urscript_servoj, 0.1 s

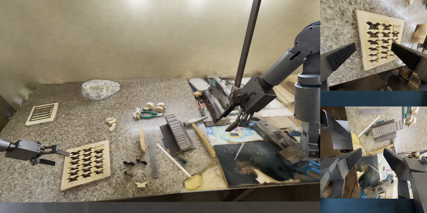R joints 162 -69 -106 -89 58 138 -53, 436 -270 327, 14 19 -97, 99 0 14, 59. L joints -82 -32 96 -102 -80 67 -23, 403 488 76, 19 -45 -87, 23 -84 48, 91. Torso joints 304. Base. Camera 50 -4 806, 71 0 -71, 0 -100 0
servoj([2.8242, -1.2124, -1.8530, -1.5496, 1.0053, 2.4147, -0.9265]) # right
rq_move(94) # right
servoj([-1.4262, -0.5640, 1.6789, -1.7856, -1.4041, 1.1736, -0.4076]) # left
rq_move(6) # left
set_torso([0.304])
set_base([0.000, 0.000, 0.0000])

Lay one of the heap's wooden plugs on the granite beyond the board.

rq_move(92) # right
servoj([-1.5370, -0.5465, 1.8064, -1.8220, -1.3135, 1.2155, -0.4633]) # left
rq_move(0) # left
set_base([0.000, 0.000, -0.0003])
